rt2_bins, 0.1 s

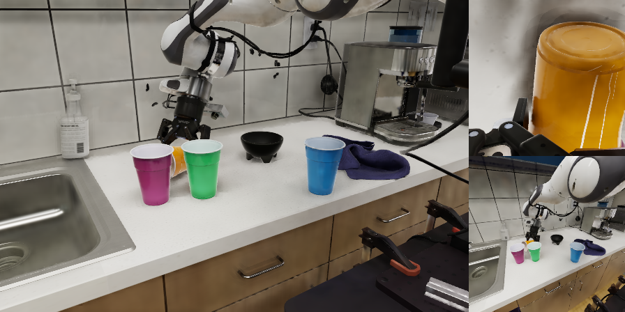R 704 216 33, -21 39 -89, -89 -45 1, 87. Camera -131 572 385, 79 -50 -35, -54 -84 0

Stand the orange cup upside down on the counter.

0 128 128 128 128 128 128 0
